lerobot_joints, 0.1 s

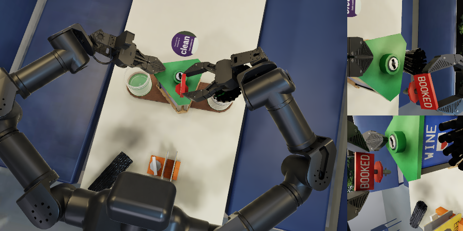R joints -84 -47 64 -94 127 -47 -72, 436 -43 314, -24 81 -54, -97 -15 20, 72. L joints -107 52 -114 -91 72 9 -51, 501 61 227, 2 -83 -56, -100 -3 0, 0. Camera 166 -68 1259, 17 4 -98, 22 -98 -1
{"right_j1.pos": -84.2, "right_j2.pos": -47.2, "right_j3.pos": 63.8, "right_j4.pos": -94.4, "right_j5.pos": 126.8, "right_j6.pos": -47.1, "right_j7.pos": -71.8, "right_grip.pos": 67, "left_j1.pos": -107.3, "left_j2.pos": 51.8, "left_j3.pos": -114.1, "left_j4.pos": -90.5, "left_j5.pos": 72.0, "left_j6.pos": 8.5, "left_j7.pos": -50.7, "left_grip.pos": 0}

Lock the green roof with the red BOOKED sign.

{"right_j1.pos": -87.7, "right_j2.pos": -42.4, "right_j3.pos": 66.5, "right_j4.pos": -88.8, "right_j5.pos": 135.0, "right_j6.pos": -39.2, "right_j7.pos": -77.8, "right_grip.pos": 28, "left_j1.pos": -107.3, "left_j2.pos": 51.7, "left_j3.pos": -114.2, "left_j4.pos": -90.4, "left_j5.pos": 71.8, "left_j6.pos": 8.7, "left_j7.pos": -50.7, "left_grip.pos": 0}
